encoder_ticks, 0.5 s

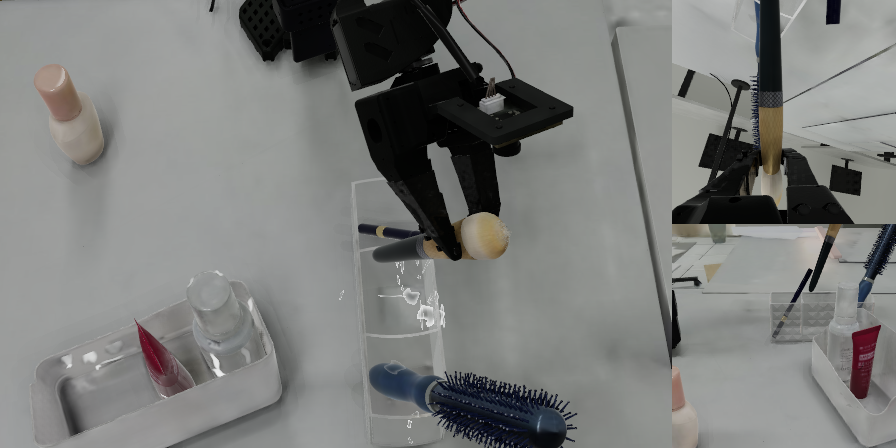R joints -22 10 -39 60 106, 297 124 208, 78 29 -56, -47 86 -21, 14. Camera 532 68 682, -45 -4 -89, -1 100 -4
1802,2165,1607,2729,3253,14

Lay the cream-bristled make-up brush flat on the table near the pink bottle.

1815,2151,1610,2740,3247,0
